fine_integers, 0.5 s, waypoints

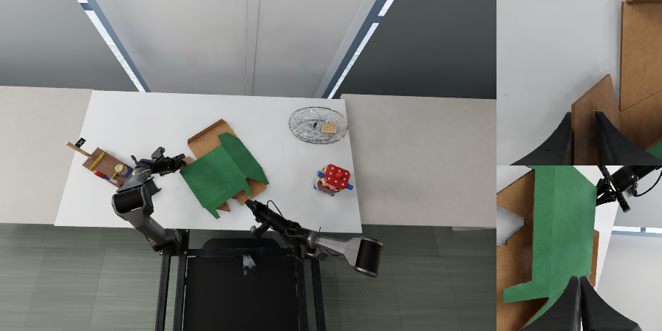R 157 -23 162, 54 73 -43, 26 34 90, 0. L 357 306 40, 37 -42 -83, 42 -72 56, 17. Camera 0 0 1108, 32 -2 -95, 3 -100 3
15722,-2345,16213,7600,22802,14479,0,35662,30552,4032,24802,7133,3385,1721

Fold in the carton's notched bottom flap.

15683,-2274,16228,7555,22820,14479,0,36216,29992,4992,25286,6933,3464,0
